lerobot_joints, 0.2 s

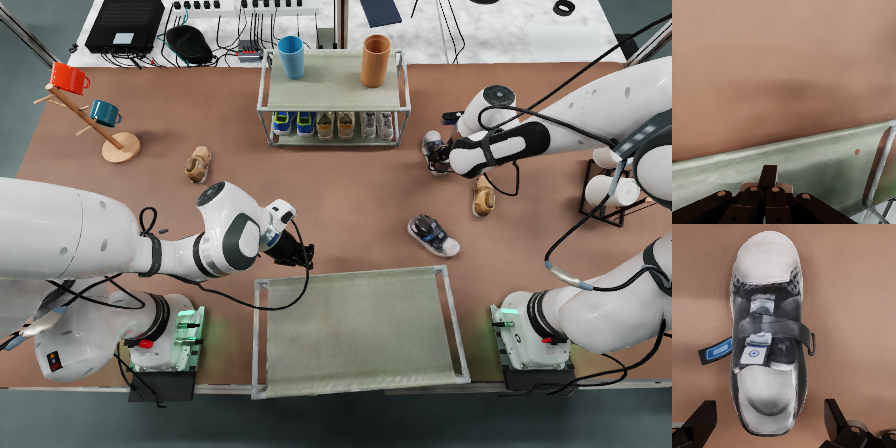R joints 22 17 -2 -138 -2 161 16, 499 -347 54, 13 1 -99, 12 -99 1, 89. L joints -67 -5 -3 -157 -77 158 -3, 134 102 121, -20 -47 -86, 11 -88 46, 0. Camera -50 18 932, 35 1 -94, -1 -100 -1
{"right_j1.pos": 22.2, "right_j2.pos": 16.6, "right_j3.pos": -1.9, "right_j4.pos": -137.5, "right_j5.pos": -2.0, "right_j6.pos": 161.0, "right_j7.pos": 16.2, "right_grip.pos": 99, "left_j1.pos": -67.2, "left_j2.pos": -4.6, "left_j3.pos": -3.3, "left_j4.pos": -156.6, "left_j5.pos": -76.6, "left_j6.pos": 158.2, "left_j7.pos": -2.7, "left_grip.pos": 0}

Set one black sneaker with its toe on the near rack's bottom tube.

{"right_j1.pos": 21.9, "right_j2.pos": 20.8, "right_j3.pos": -1.8, "right_j4.pos": -135.4, "right_j5.pos": -1.8, "right_j6.pos": 163.9, "right_j7.pos": 15.9, "right_grip.pos": 100, "left_j1.pos": -67.2, "left_j2.pos": -5.1, "left_j3.pos": -3.3, "left_j4.pos": -157.0, "left_j5.pos": -76.6, "left_j6.pos": 158.2, "left_j7.pos": -2.9, "left_grip.pos": 0}
